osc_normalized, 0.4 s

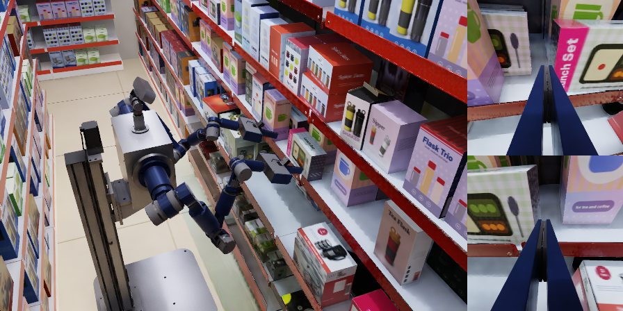R 642 -230 429, 93 -1 -36, -3 -100 -4, 0. L 676 54 431, 91 -21 -35, -21 -98 4, 0. Base. Camera -140 -1387 1442, 32 76 -56, 92 -39 0

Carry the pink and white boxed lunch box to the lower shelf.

[0.041, -0.006, -0.005, 0.000, 0.000, 0.000, 1.00, 0.041, -0.001, -0.002, 0.000, 0.000, 0.000, 1.00, 0.000, 0.000, 0.000]
